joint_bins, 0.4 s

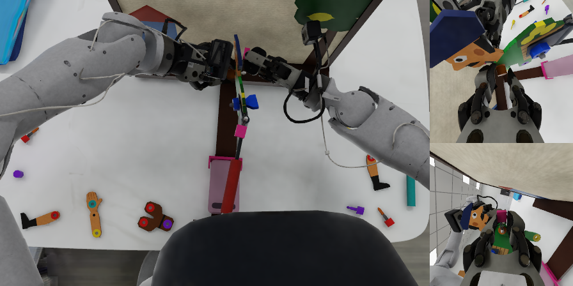R joints -20 -49 -9 -75 57 -38 13, 521 -38 269, 47 88 5, 25 -8 -96, 20. L joints -9 -61 29 -71 46 -37 23, 484 9 261, 1 -81 -58, -94 20 -29, 21. Camera 193 31 1072, 17 0 -99, 1 -100 0

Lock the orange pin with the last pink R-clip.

129 128 128 128 129 131 130 0 128 128 128 128 128 128 128 0
